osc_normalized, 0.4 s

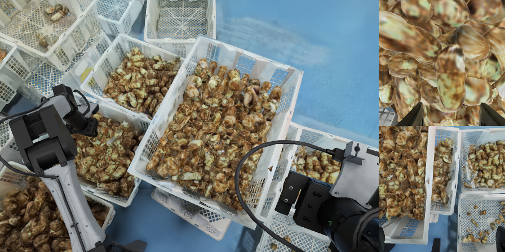R 272 -191 687, 47 0 -88, -1 -100 0, 98. L 336 477 199, -2 -2 -100, 16 -99 1, 48. Camera 160 3 1119, 34 11 -93, 33 -94 1

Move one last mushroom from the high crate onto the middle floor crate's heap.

[0.000, 0.000, 0.000, 0.000, 0.000, 0.000, -1.00, -0.009, -0.239, 0.542, -0.004, 0.007, -0.277, -0.28]
